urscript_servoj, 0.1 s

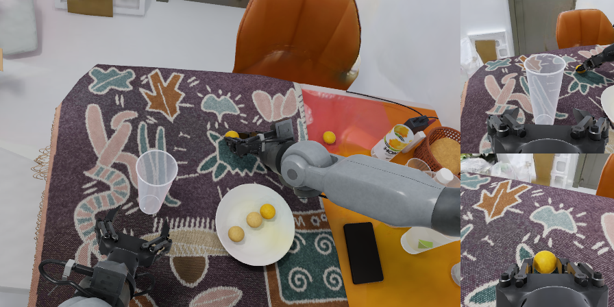R joints -6 66 -69 53 89 -7 15, 700 -95 22, 67 23 -71, 33 -94 1, 38. L joints 11 -31 80 -109 -65 -15 -42, 449 148 136, 82 -30 -49, -35 -94 0, 89. Camera 148 203 868, 49 -28 -83, -14 -96 24
servoj([-0.0985, 1.1471, -1.2000, 0.9320, 1.5453, -0.1256, 0.2697]) # right
rq_move(146) # right
servoj([0.1918, -0.5473, 1.3883, -1.9014, -1.1405, -0.2581, -0.7307]) # left
rq_move(1) # left

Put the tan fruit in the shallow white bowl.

servoj([-0.0596, 1.0208, -1.1913, 1.1740, 1.5656, -0.1619, 0.3818]) # right
rq_move(165) # right
